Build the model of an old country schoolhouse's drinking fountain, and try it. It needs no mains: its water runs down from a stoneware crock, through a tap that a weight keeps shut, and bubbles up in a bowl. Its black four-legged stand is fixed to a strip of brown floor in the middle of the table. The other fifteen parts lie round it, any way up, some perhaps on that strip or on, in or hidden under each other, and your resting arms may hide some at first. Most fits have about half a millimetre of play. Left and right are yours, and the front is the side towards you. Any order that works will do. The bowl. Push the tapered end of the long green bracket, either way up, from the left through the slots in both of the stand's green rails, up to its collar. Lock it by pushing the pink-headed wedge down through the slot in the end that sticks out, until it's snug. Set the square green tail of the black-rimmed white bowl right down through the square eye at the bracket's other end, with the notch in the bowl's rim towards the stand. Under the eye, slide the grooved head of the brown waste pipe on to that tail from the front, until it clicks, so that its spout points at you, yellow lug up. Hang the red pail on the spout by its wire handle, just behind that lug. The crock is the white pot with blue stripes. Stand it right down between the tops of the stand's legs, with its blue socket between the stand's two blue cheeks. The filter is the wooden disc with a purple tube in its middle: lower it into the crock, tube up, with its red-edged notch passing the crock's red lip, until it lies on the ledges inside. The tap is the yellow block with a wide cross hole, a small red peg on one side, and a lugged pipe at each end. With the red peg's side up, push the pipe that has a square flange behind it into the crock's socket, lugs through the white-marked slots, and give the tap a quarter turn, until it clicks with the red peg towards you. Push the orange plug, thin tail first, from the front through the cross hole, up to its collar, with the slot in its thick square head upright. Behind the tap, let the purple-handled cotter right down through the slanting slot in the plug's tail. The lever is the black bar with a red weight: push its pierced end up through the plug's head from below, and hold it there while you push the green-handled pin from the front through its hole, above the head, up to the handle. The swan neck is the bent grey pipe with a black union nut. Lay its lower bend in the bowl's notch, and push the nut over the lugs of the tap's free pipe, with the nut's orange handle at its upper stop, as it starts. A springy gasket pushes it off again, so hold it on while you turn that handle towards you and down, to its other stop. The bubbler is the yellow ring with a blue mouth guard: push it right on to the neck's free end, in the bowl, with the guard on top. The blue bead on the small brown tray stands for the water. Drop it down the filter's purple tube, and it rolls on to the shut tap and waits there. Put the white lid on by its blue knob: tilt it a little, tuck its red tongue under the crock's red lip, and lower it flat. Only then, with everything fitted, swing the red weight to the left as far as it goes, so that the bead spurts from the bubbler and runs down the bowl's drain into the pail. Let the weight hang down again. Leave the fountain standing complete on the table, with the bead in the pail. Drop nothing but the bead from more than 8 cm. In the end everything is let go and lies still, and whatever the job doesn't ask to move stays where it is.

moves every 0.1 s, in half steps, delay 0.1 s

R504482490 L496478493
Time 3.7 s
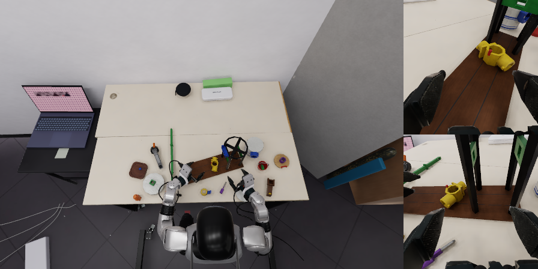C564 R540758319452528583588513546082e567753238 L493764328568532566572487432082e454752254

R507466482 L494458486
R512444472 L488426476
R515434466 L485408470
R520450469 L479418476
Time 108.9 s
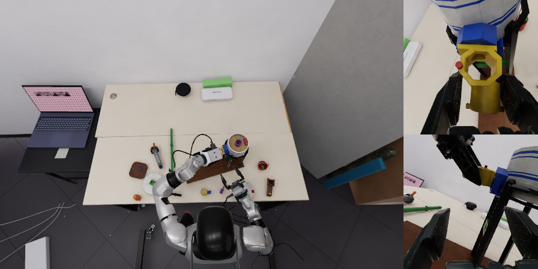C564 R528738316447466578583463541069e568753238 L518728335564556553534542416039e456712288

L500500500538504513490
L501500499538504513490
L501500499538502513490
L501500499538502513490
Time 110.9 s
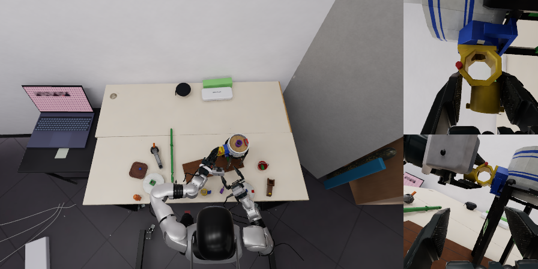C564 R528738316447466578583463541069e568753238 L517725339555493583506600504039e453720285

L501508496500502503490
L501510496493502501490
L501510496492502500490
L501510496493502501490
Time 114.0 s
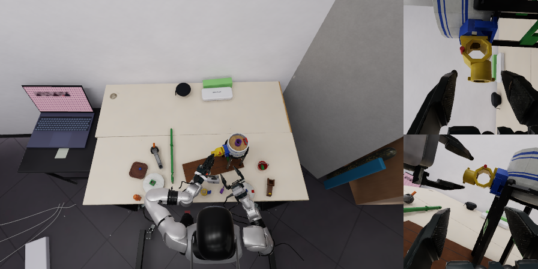C564 R528738316447466578583463541069e568753238 L510728331553496585507600501043e446722280

L431514515485478473500
L453508509489486480500
L453508512488486479500
L443516514485482476500
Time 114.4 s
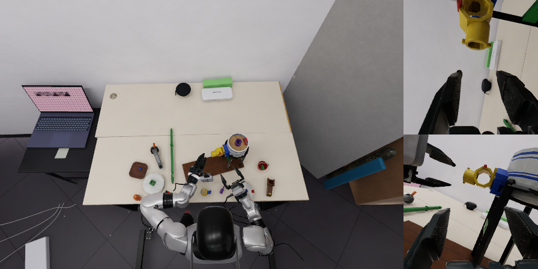C564 R528738316447466578583463541069e568753238 L500730333543496590520598494042e441725274

L426528519478476469500
L426526522478474469500
L430526523479474467500
L432528522478474466500
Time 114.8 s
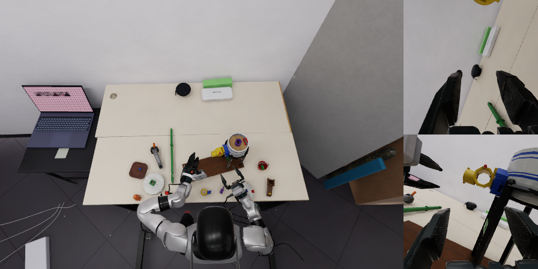C564 R528738316447466578583463541069e568753238 L486737336527504596541590485042e438728268

L432528522478474466500
L432528522478474466500
L432528522479474467500
L433530520479474467500e503522480
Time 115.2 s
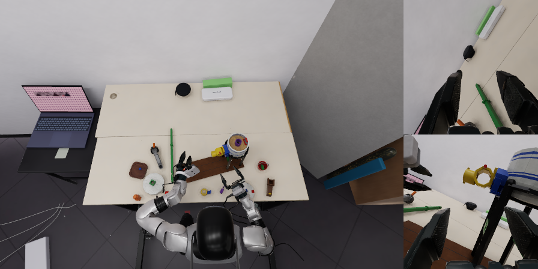C564 R528738316447466578583463541069e568753238 L476741339515512598558580481042e438731265

L440532519479474464500e506524486
L442532518479474464500
L445534518478474466500
L449538514478476466500
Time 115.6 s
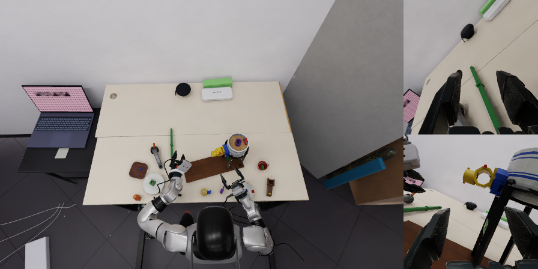C564 R528738316447466578583463541069e568753238 L466747342503522597575564483042e439734263

L456542512475476466500
L459544512475476466500
L469546514474478464500
L472544514474478464500
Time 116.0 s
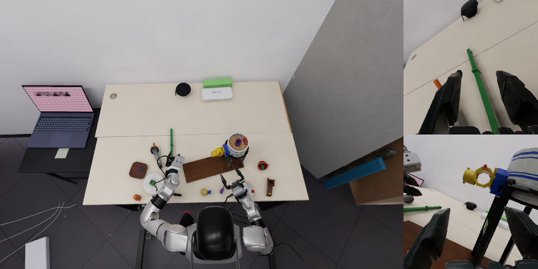C564 R528738316447466578583463541069e568753238 L460754345495536593588545488042e441737264

L480544514474480464500
L484544513474480464500
L489546514474480464500
L490544513473482467500
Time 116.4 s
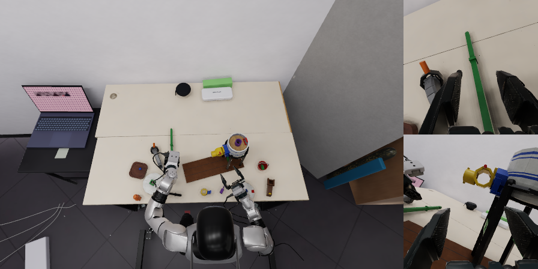C564 R528738316447466578583463541069e568753238 L457760348492550586597525495042e444738268

L493532507480488477500
L494528503485490481500
L497524503489490483500
L499520504489490483500
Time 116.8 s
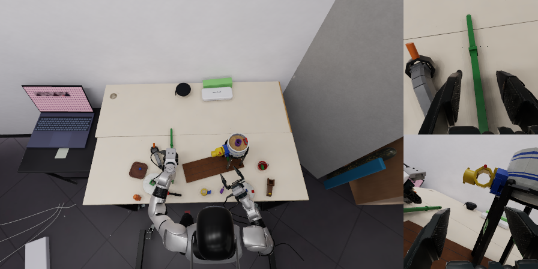C564 R528738316447466578583463541069e568753238 L455765349492559580599513501042e447738271

L499518504490492484500
L500514503493494487500
L501514501494494489500
L501512504494494489500
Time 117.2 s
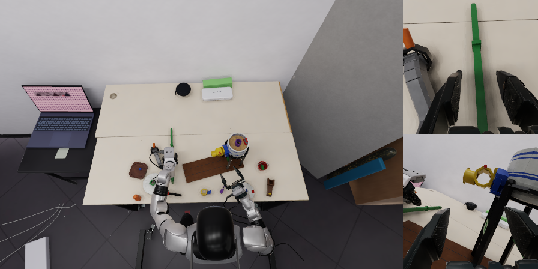C564 R528738316447466578583463541069e568753238 L454768350491564577600506507042e449737273

L503510506494496489500
L504506504496498493500
L507502501
L508498500
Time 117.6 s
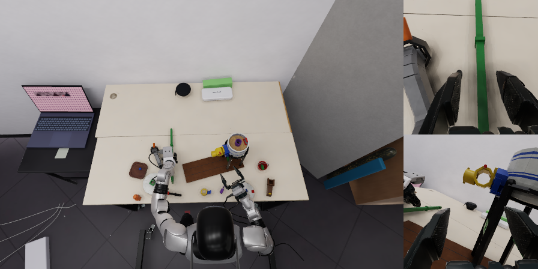C564 R528738316447466578583463541069e568753238 L453770350491566574599503510042e450737274

L508498500
L508498500
L507498501
L507498501
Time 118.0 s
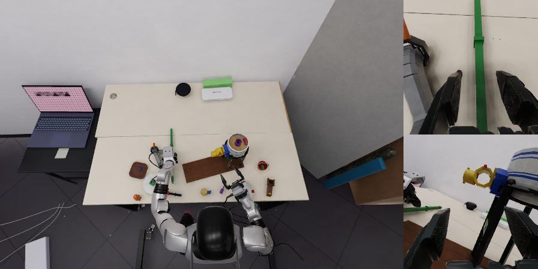C564 R528738316447466578583463541069e568753238 L453770350492566574600502510042e450737274

L506498500
hold
hold
hold
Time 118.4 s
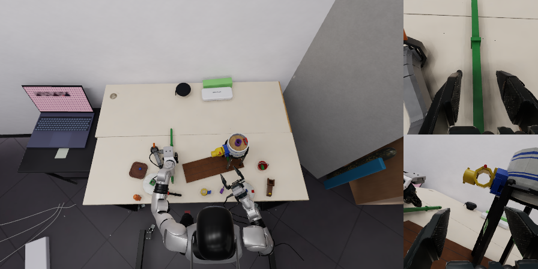C564 R528738316447466578583463541069e568753238 L454769350493566575600501509042e450737275

hold
L497510514503500500500
L495518527504498499500
L493520527
L491520523
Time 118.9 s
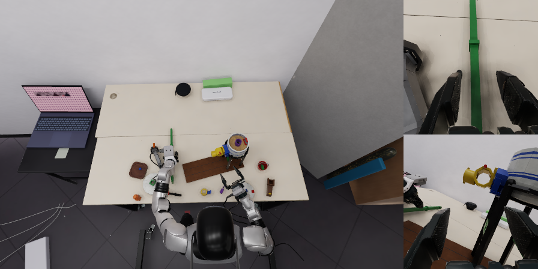C564 R528738316447466578583463541069e568753238 L454771353493565576600499509042e451736276

L494518520503498503500
L496518521
L497514517
L496512516
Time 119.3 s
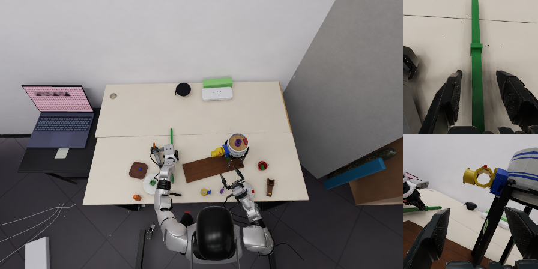C564 R528738316447466578583463541069e568753238 L454774357493564576600500510042e454735279

L497512514
L497514514
L497512511
L497508506
